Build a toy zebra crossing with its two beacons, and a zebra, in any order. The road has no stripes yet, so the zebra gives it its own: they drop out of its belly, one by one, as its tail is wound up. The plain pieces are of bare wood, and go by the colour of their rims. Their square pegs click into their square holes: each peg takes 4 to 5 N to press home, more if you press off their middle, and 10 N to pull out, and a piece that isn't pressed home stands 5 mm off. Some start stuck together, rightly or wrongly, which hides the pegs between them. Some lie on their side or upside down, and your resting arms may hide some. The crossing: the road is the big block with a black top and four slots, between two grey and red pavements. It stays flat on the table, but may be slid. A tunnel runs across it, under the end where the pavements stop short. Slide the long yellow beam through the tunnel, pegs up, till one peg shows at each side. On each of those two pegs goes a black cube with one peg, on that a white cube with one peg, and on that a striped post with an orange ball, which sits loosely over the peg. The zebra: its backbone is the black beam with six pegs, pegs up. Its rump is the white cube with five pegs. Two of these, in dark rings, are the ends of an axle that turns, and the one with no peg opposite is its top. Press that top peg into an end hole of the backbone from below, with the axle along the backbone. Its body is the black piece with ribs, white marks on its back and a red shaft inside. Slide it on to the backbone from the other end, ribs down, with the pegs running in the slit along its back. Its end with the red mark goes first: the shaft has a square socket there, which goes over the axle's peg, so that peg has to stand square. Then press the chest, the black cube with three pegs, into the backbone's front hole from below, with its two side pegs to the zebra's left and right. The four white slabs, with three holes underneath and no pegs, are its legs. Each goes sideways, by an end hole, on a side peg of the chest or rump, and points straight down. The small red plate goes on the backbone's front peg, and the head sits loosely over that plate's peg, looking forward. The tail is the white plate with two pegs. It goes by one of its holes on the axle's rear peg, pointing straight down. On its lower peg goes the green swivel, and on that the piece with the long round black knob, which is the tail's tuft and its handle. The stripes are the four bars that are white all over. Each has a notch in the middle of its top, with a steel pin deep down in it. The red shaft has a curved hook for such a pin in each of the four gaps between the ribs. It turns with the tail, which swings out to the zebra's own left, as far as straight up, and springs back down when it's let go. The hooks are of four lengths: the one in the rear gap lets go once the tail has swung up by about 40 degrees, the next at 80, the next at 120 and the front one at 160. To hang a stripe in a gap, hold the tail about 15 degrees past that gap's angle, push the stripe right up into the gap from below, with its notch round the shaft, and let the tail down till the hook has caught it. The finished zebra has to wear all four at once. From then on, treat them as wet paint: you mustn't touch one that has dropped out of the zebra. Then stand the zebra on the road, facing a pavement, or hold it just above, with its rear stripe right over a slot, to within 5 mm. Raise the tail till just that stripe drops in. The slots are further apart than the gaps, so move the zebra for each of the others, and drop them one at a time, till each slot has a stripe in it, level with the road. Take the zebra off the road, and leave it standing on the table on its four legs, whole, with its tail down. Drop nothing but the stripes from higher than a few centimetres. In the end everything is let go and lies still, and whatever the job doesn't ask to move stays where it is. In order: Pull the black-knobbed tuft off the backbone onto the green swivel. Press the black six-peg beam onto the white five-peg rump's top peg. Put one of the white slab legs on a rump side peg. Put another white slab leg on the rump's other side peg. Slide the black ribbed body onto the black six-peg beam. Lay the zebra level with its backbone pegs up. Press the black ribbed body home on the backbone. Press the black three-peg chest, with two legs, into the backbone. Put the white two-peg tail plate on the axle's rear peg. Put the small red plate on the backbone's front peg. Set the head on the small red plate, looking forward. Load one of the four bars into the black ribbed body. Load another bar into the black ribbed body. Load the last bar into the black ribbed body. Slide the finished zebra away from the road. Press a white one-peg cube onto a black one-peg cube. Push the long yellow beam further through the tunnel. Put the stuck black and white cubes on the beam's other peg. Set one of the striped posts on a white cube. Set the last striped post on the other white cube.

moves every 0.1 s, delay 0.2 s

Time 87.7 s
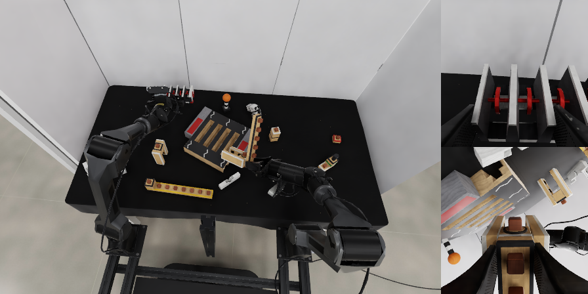C561 R529700347422545544439460432031 L452700424509542590599488495064

R484492521535470482490 L533446464498509475490
R483493521535470483490 L538445442490510462490
R482494520536470484490 L546441421484512450490
R481496520536469484490 L544453420480512451490
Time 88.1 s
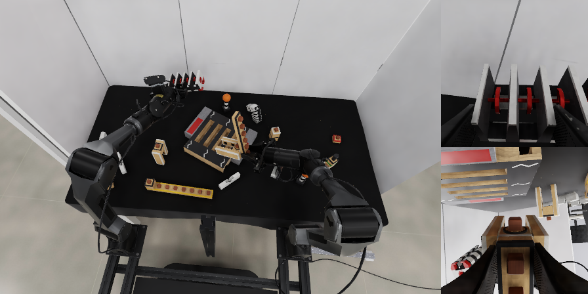C561 R524696356419546536461504408031 L463676413528534590591462486064

R481498520536469485490 L538467429480511457490
R480499519536469485490 L532484433475511461490
R480500519537469486490 L531492431471511462490
R479502518537469487490 L530498426466511463490
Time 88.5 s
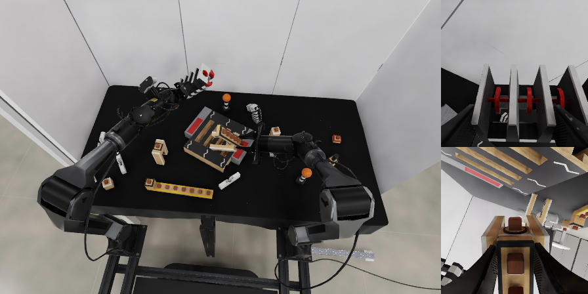C561 R518694364417548527497545411031 L475659389553529580559420489064

R479503518537469488490 L528502424463511464490
R478505517537469489490 L524509424460511468490
R477506517537469489490 L522515424459512472490
R480507514534472491490 L519519424456511475490
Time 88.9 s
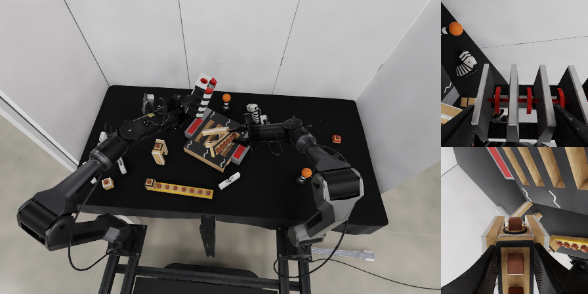C561 R511694371415550519531575442031 L483656365572529564522404518064

R482507512530475492490 L517521424454511478490
R488506507520482494490 L515524425451510481490
R492504504512488496490 L513526425451510484490
R496503500505494498490 L510530426450509488490
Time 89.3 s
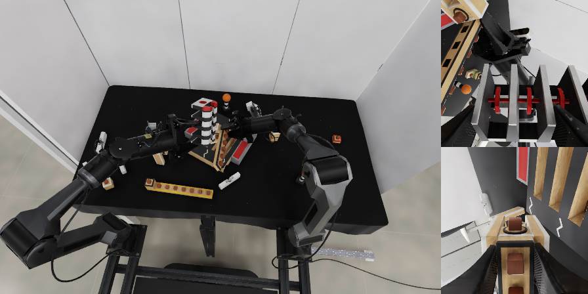C561 R505696376416552513550585481031 L487660342585532542501420560064

R498503499502497499490 L508532427449509491490
R499502499 L508535430448509495490
R500502499 L508538432448509497490
R500502499 L511543444453506501490
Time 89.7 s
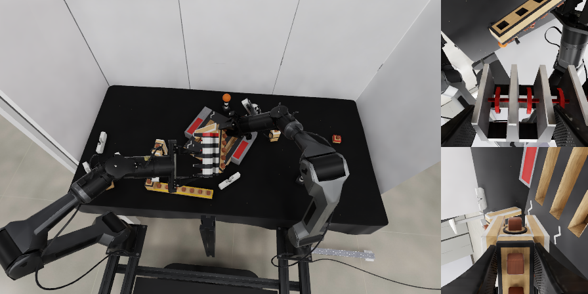C561 R504696376416553512552585487031 L490669320591538517499461592064

R500502499 L513547455458504505490
R500502499 L512541476470502506490
L511534494479500506490
L508522503488500504490
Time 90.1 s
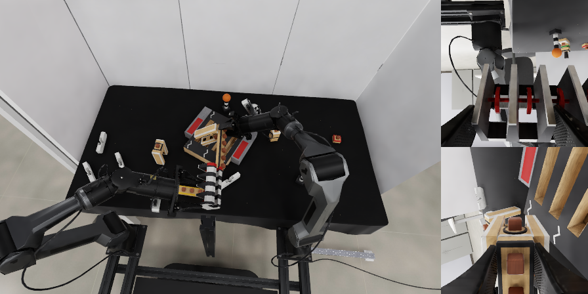C561 R504697376416553511552585487031 L492682304590543495504504600064

L505513504493501502490
L503508502496501501490
L502505499497502500490
L502504496496502500490
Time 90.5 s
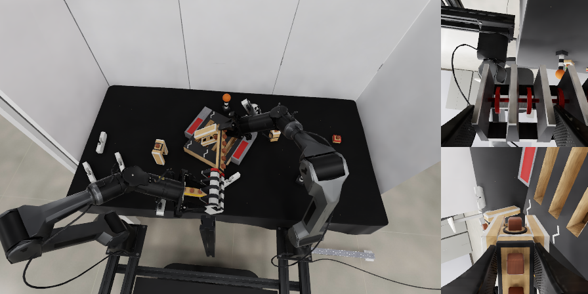C561 R504697376416553511552585488031 L494687307588547494501511599064

L502504496496502500490
L502504496496502500490
L502504496496502500490
L501504496496502500490
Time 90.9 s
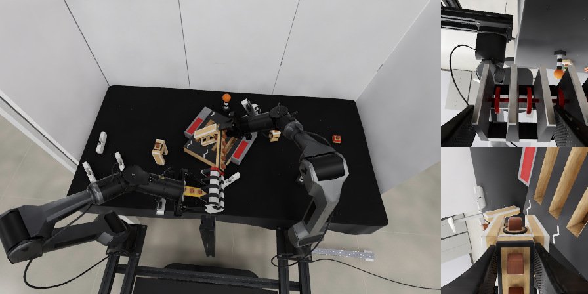C561 R504697376416553511552585488031 L494687307588546494501511599064

L501503496497502500490
L500502497
L500501498
hold
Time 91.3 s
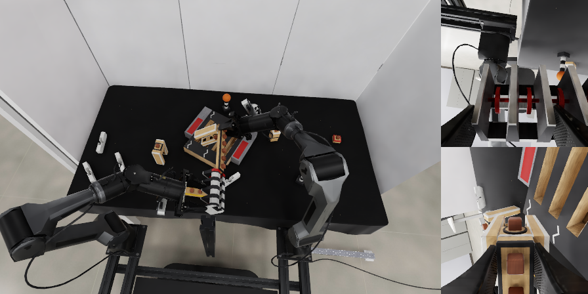C561 R504697376416553511552585488031 L494688306588546491502514599064

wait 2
L500500501
L501500502
L502500504
L502499505
L502498504
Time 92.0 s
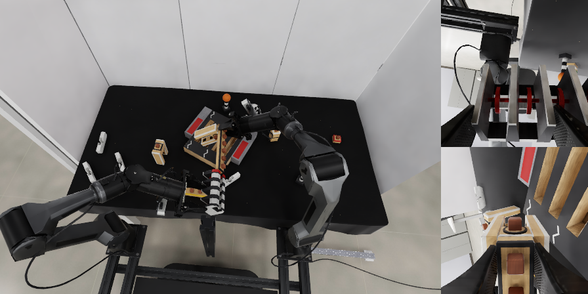C561 R504697376416553511552585488031 L494689306588547491503515599064

L502497502
L502496502
L502495502
L501495502
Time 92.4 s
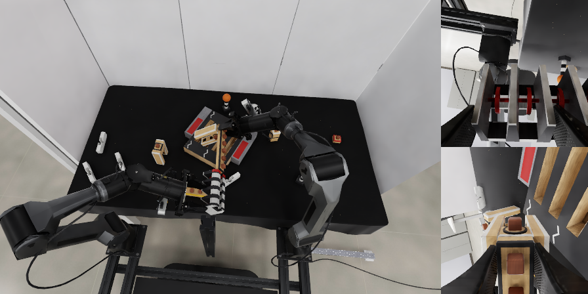C561 R504697376416553511552585488031 L495689307588547491503515599064

L501496501
L501498501
hold
hold
hold
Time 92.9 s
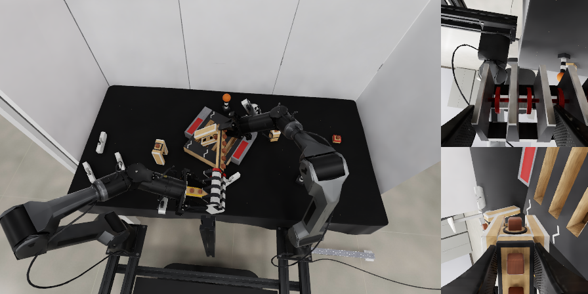C561 R504697376416553511552585488031 L495688307588546491503515599064

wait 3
L500500501
L500500502
L500501503
L500501504
L499501503
L499500503
L500500502
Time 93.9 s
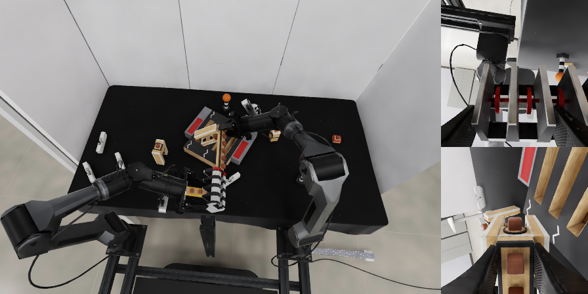C561 R504697376416553511552585488031 L495688308588546491503514599064

L500500502
L500500502
L500500502
L500500502
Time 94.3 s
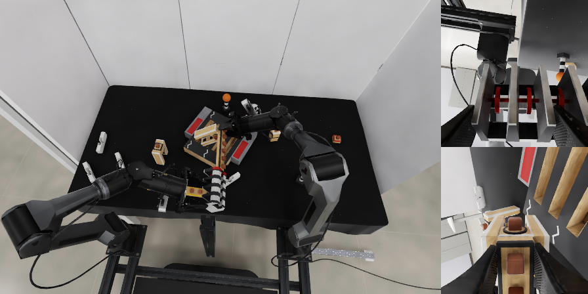C561 R504697376416553511552585488031 L495688309588546490503515599064

L500501502
hold
hold
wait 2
L500501501
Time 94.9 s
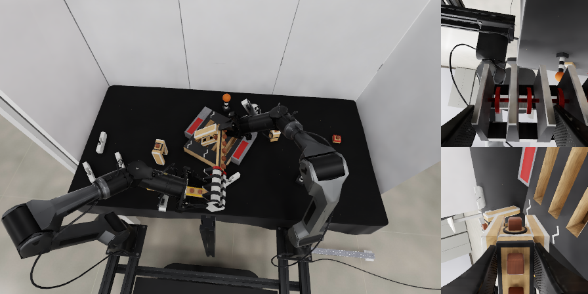C561 R504697376416553511552585488031 L495688309588546491503514599064

L500501502
L500501505
L500501507
L500500508
L500500507
L500500509
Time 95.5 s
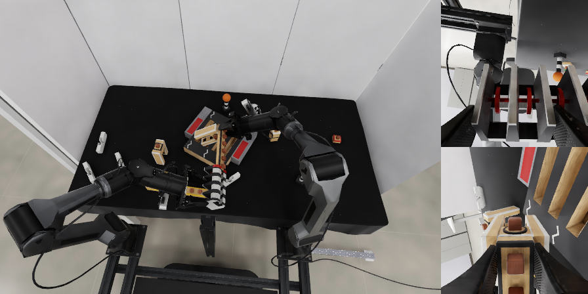C561 R504697376416553511552584488031 L495689311588546491503514599064

L500501511500501501490
L500501516
L500502519
L500503521
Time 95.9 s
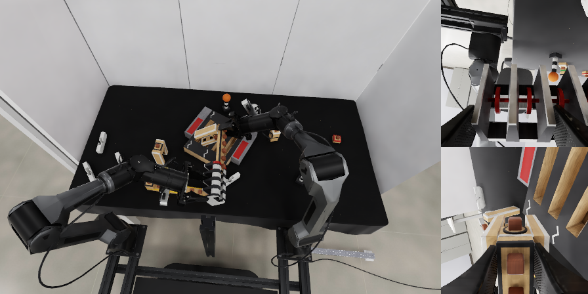C561 R504697376416553511552584488031 L495689315588547492501515599064

L500503524
R497499498 L500503529
R495498494 L500503533
R492497490499496501490 L501502535502497500490
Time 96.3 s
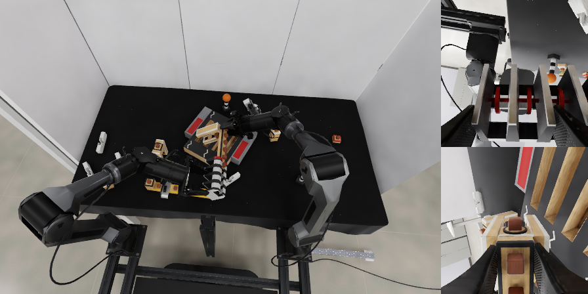C561 R507698379417554515553584486031 L495690320588546487506516598064

R489496486499494502490 L501502539502496501490
R486496482499492502490 L501502542502494501490
R484495478499490502490 L501503546502493501490
R480495474499488503490 L501504548503492501490
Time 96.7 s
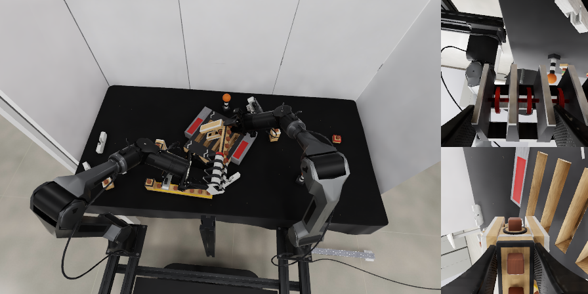C561 R510699383419555521553583483031 L495691325587546482512517598064

R477494470498486503490 L501504551503490501490
R474493466498484504490 L500504551503489501490
R472492461497482504490 L500504551503488502490
R470492457497481504490 L500504549503487502490
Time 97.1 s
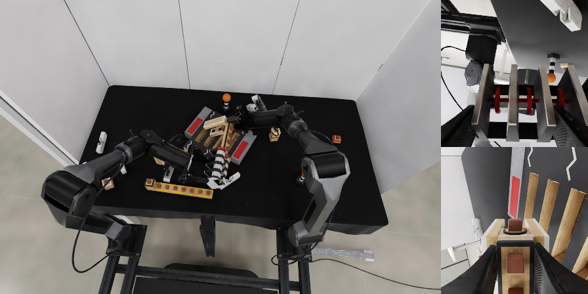C561 R513699388422556528553583481031 L496691331586545477517517597064

R468491454497479504490 L500504548503486502490
R466491452497478505490 L500504547503485502490
R465491450497477505490 L500504547504484502490
R463491449497476505490 L500504547503483502490
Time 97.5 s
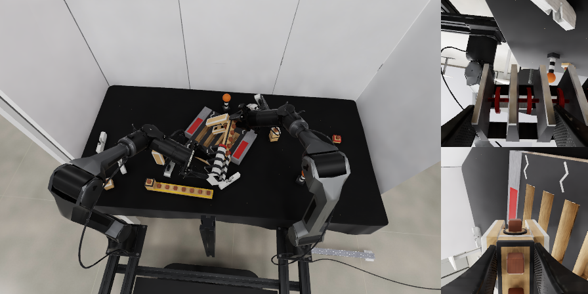C561 R515700390424556531552583479031 L496691333586545474520517596064

R462491448497476505490 L500505547503483502490
R462491447497475505490 L499504547503483502490
R461491446497475505490 L499504547503483502490
R461491445496475505490 L499503545503482502490
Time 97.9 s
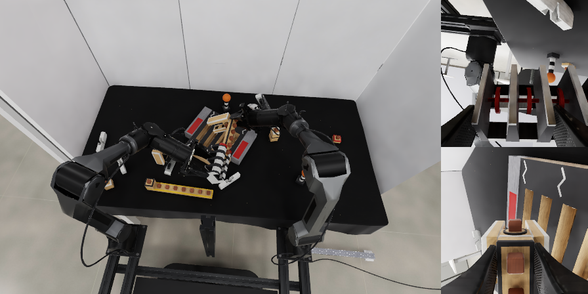C561 R516700391424557533552583479031 L496692335586545474521517596064

R460491444496474505490 L499503544503482502490
R460491443495474505490 L499503544502482502490
R460491443495474505490 L499503544502482502490
R460491443495474505490 L499503543502482502490
R460492443495474505490 L499503543502482502490
R460492443495474505490 L499503543502482502490
R460491443495474505490 L499503543502482502490
R460491443495474505490 L499503543502482502490
R460491443495474505490 L499503543502482502490
R460491443495474505490 L499503543502482502490
R460492443495474505490 L499503543502482502490
R460492443495474505490 L499503543502482502490
R460491443495474505490 L500500500500500500490
R460491443495474505490
R460491443495474505490 L500500504
R461491444495475505490 L501500507
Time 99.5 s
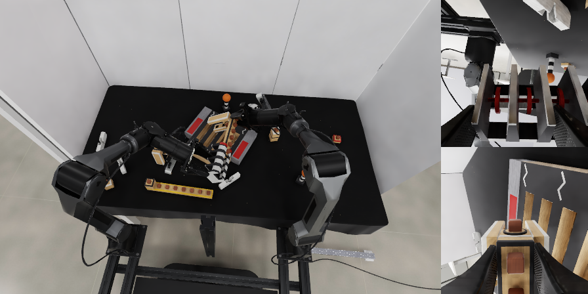C561 R516700391424556533552583479031 L496692335585545474521516596064

R461491445496475505490 L501500508500497500490
R462491446496475505490 L501500508499497500490
R462491446496475505490 L501500508499496500490
R462491446496475505490 L501500508499496500490
R462491446496475505490 L501500508499496500490
R462491446496475505490 L501500508499496500490
R462491446496475505490 L501500507499496500490
R462491446496475505490 L502499505499495500490
R462491446496475505490 L503498502499494501490
R463491447496476505490 L504497499498492501490
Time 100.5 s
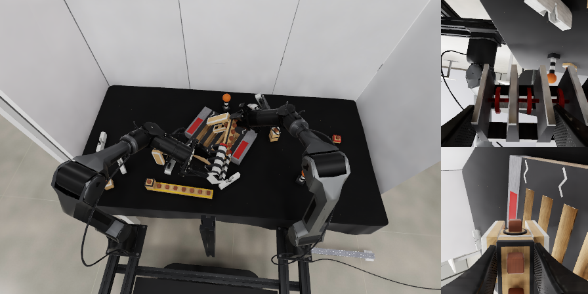C561 R515700391424556532552583479031 L496692334585545473522515596064

R465491448496476505490 L505497497498491501490
R467490451497477505490 L506497496499490501490
R469490455498478504490 L506497496500490501490
R471490458498480504490 L506497497500489501490
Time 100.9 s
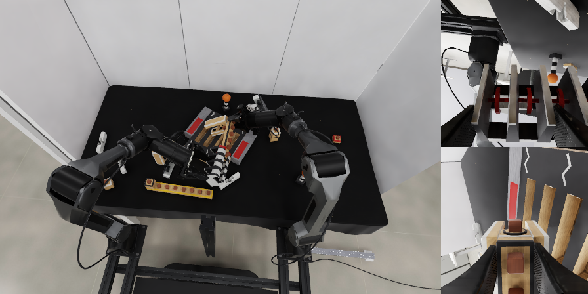C561 R513700388422556527552583479031 L496691330586545476518518597064

R473490461499481504490 L506497497500489501490
R475491464499483504490 L506497497500489501490
R477491468499484503490 L505497497500490501490
R479491471499486503490 L504497497500489501490
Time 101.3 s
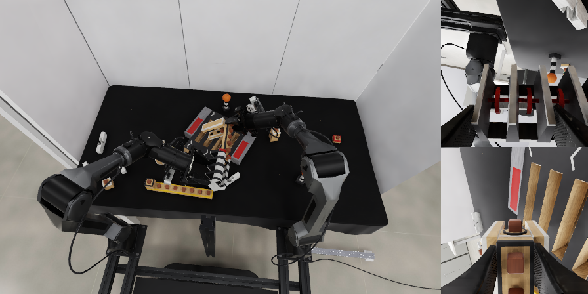C561 R510699384420556521553583482031 L497690326587546481512519598064

R481492473499488503490 L504496497500489501490
R483492476499489503490 L504496497500489501490
R486492480499491502490 L504496497500489501490
R489493484500493502490 L504496497500489501490
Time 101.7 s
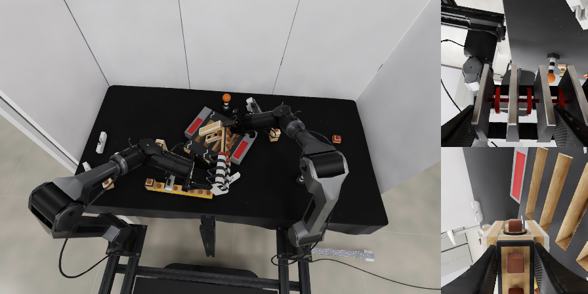C561 R508699381418555516553584484031 L498688322587547486505520598064

R491494488500494502490 L503496499500490501490
R493494491500496501490 L502497501500491501490
R495495494 L501497503501492500490
R497496497 L501498505501494500490
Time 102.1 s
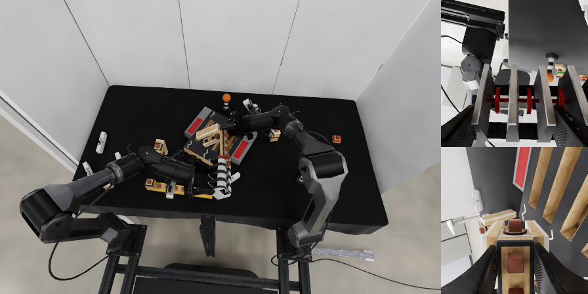C561 R506698377416554510553584487031 L500687318587548490499520598064

R498496499 L500499507501494500490
R499497500 L500499508501495500490
R499497500 L500500508501495500490
R499498500 L500500508501495500490
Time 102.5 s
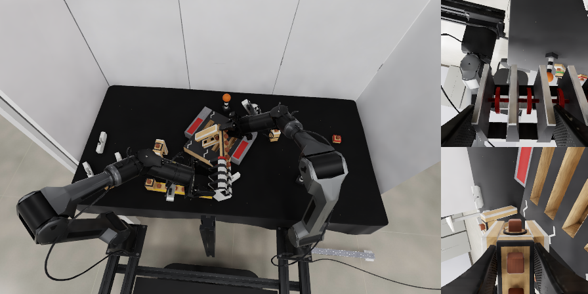C561 R505698376416554510553584488031 L500687317587548492498520598064

L499500508501495500490
L499500508500496500490
L499500508500496500490
L500500508500496500490
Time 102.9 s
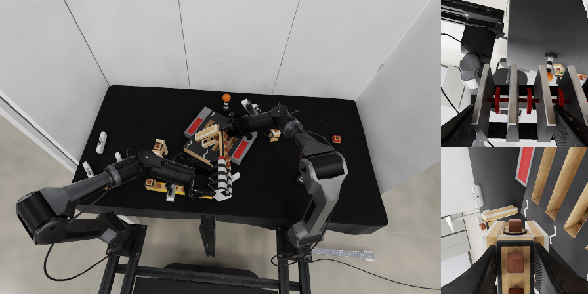C561 R505698376416554510553584488031 L500687317587548492498520598064

L500500507500496500490
L499500507500496500490
L499499507500496500490
L499500507500497500490
L499500507500497500490
L499500507500497500490
L499500506
L499500506
L499500506
L499500505
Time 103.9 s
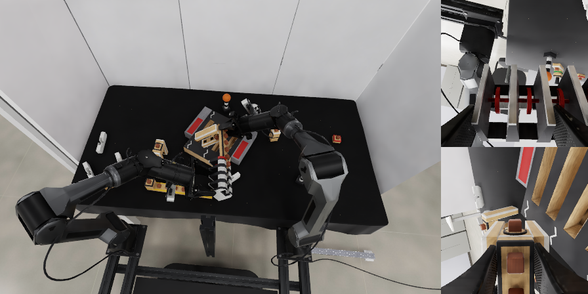C561 R505697377416554510553584488031 L500687318588548494496520598064

R504502503 L501500496
R507503508501503499490 L501501491500504501490
R507504508501503499490 L501500492500504500490
R506503507 L501500492500504500490
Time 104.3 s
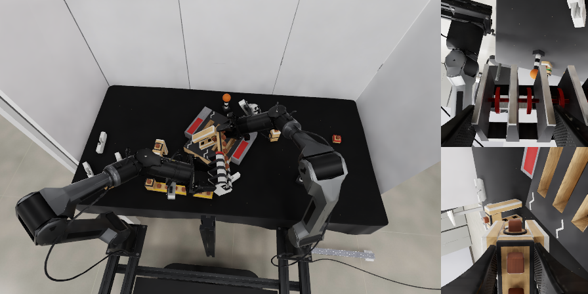C561 R503696374415553507552585489031 L500687322588548499491519598064

R504503506 L501500494500503500490
R503502504500502500490 L501500497500502500490
R502501503500501500490 L501500501500500500490
R501501501 L501500503499499500490
R499500500500500500490 L501500504499498500490
R498500499 L500500507499497500490
R497500498 L500500507499497500490
R498499498 L500500507499496500490
R498500499 L500500507499496500490
R498500499 L500500507499497500490
R498499499 L500500507499497500490
R498500499 L500500507499497500490
R498500499 L500500506499497500490
R498499498 L499500506500497500490
R498499498 L499500505
R498499498 L499500505
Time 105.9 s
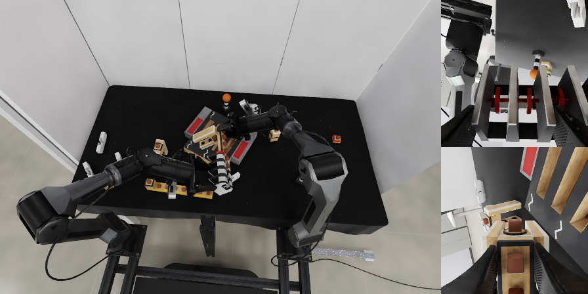C561 R503696375415553507552585489031 L500687322588548499491520598064

R498499498 L499500504
R498499498 L499500504
R499499498 L500500504
R499499498 L500500504
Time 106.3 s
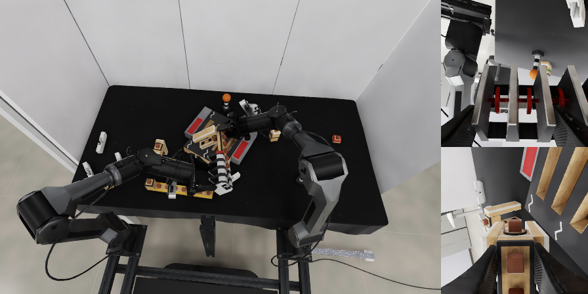C561 R503696375416553508552585489031 L500687322588548499490520598064

R499499498 L499500503
R499499498 L499500503
R499499498 L500500503
R499499498 L500500503
R499500498 L500500503
R499499498 L500500502
R499499498 L500500502
R499500498 L500500502
R499500498 L500500502
R499500498 L499500502
R499499498 L499500502
R499499498
R499499498 L500500501
R499500498 L500500499
R499500498 L500500498500500500490
R499500498 L499500499500501500490
R499500498 L499501500
R499500498 L499501502500502500490
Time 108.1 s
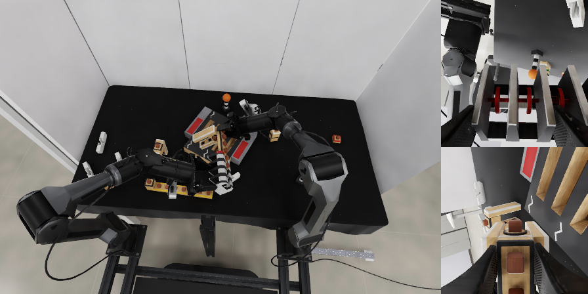C561 R503697375416553508552585489031 L500687322588548500490520597064

R499499498 L498501505
R499500498 L498501507
R500500498 L499502509500501501490
L500503509
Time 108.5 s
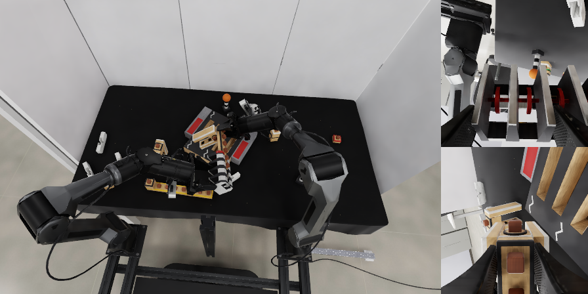C561 R503696375416553508552585489031 L500687323588548499490521597064

R503501504 L501504501501503501490
R504502505 L500505498502505501490
R504502504 L499505500503506501490
R503502504 L499505502502506500490
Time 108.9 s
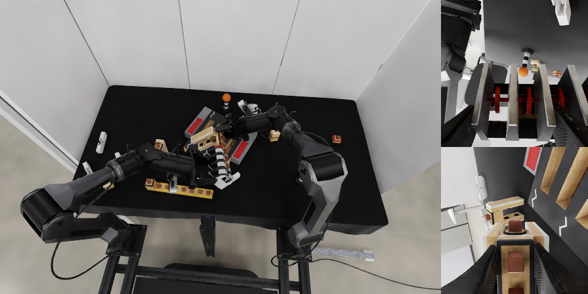C561 R502696373415552506551585490031 L500687328588548503486521597063

R502502502 L499504503501506500490
R502501501 L499504503501506500490
R502501501 L499504501500506501490
R502501501 L500504497501506501490
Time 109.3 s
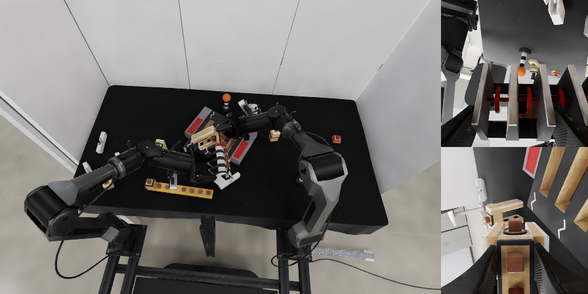C561 R502696374415552507552585489031 L499687331588548503486521597063

R501501501 L500504494501506501490
L500504491501506501490
L500503491501506501490
L500504491501506501490
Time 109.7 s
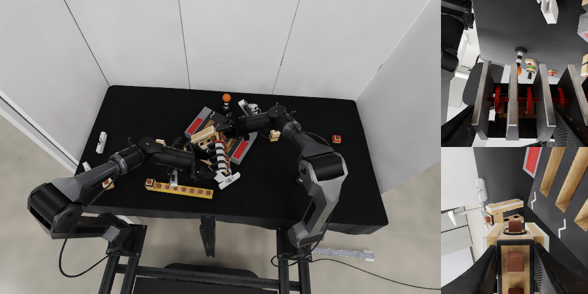C561 R502696374415552507551585489031 L499687333588548503485521597063

L500504491501506501490
L500503491501506501490
L500503491501506501490
L500503491501505501490
L501502491501505500490
L501502491501504500490
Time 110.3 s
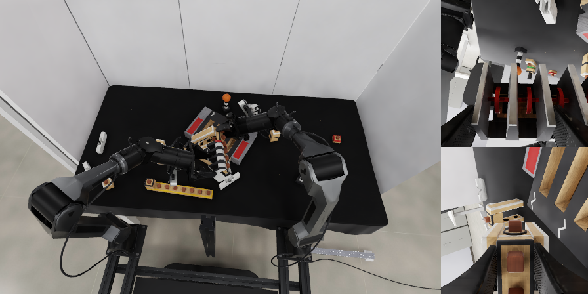C561 R502696374415552507552585489031 L499688334588548502486521597063

L501502492501504500490
L500502493501503500490
L501501494500503500490
L501500494
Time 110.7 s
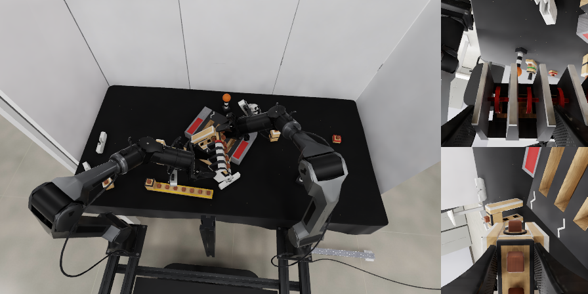C561 R502696374415553507552585490031 L499688333588548502487520597063

L501500495
L501500496
L500500496
L500500497
